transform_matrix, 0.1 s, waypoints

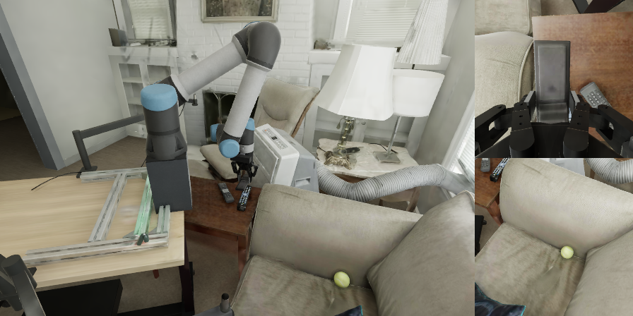R 329 123 207, -2 -3 -100, -85 52 0, 42. Camera 98 -855 866, 17 86 -48, 98 -19 0
matrix: -0.519 -0.855 -0.016 0.329 -0.854 0.519 -0.030 0.123 0.034 -0.002 -0.999 0.207; gripper: 0.042

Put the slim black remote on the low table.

matrix: -0.537 -0.844 -0.021 0.302 -0.843 0.537 -0.030 0.225 0.037 0.002 -0.999 0.157; gripper: 0.002
